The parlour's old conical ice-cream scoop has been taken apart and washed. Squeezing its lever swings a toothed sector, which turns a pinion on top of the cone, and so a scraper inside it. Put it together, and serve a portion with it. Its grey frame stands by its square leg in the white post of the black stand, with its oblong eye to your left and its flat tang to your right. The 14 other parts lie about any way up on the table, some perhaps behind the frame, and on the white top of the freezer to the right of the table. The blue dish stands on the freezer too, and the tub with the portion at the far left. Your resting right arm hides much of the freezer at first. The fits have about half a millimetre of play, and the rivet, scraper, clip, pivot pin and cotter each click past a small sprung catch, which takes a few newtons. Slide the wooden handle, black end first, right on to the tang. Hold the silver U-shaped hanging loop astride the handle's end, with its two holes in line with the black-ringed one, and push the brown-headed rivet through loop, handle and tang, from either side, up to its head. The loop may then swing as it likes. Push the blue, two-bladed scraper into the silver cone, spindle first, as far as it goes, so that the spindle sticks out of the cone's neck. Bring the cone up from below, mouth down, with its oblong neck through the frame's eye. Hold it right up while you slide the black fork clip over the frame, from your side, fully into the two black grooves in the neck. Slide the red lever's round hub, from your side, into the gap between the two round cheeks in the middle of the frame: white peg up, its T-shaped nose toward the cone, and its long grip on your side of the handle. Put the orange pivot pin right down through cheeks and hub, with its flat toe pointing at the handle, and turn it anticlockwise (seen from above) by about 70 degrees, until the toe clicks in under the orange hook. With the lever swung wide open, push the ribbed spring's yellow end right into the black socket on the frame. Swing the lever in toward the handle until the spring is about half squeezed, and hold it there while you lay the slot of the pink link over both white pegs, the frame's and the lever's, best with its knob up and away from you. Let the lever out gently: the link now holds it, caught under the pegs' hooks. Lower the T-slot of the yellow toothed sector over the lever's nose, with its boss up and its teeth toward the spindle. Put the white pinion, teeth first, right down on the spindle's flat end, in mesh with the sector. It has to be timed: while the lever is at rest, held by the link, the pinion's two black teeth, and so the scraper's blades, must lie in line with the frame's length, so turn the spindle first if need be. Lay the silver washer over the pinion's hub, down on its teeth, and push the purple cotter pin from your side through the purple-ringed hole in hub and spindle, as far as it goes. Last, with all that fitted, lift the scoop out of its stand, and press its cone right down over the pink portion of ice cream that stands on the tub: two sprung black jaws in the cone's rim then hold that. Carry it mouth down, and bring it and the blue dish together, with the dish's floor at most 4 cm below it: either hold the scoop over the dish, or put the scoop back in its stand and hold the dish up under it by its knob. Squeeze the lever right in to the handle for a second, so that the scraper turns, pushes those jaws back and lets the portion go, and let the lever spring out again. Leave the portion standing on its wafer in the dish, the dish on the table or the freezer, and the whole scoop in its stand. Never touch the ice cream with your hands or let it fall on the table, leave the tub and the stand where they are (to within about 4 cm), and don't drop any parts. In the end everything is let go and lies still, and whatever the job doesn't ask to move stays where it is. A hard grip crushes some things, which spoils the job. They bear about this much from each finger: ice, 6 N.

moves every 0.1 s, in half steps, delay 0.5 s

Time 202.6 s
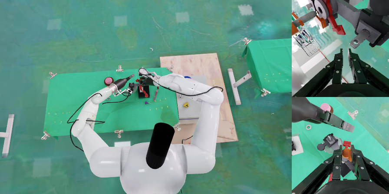C572 R487779378449577539560500580020e584691311 L474796394552554566433574492012e408727276

R500504500
R500504500
R497506499
R498508501
R500508500
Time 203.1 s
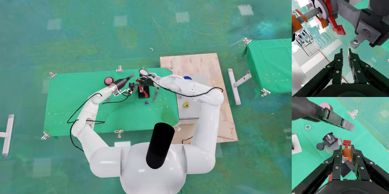C572 R487781378449577539561500579020e584692311 L474796394552554566433574492012e408727276

R500508500
R499510498
R499510498
R499510498
R500510500
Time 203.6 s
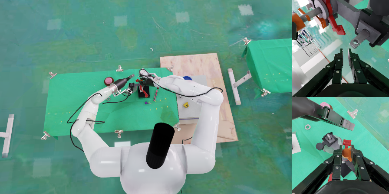C572 R487782378449576539561500579020e584693311 L474796394552554566433574492012e408727276

R500508500
R499504498
hold
hold
R500506500502502499490
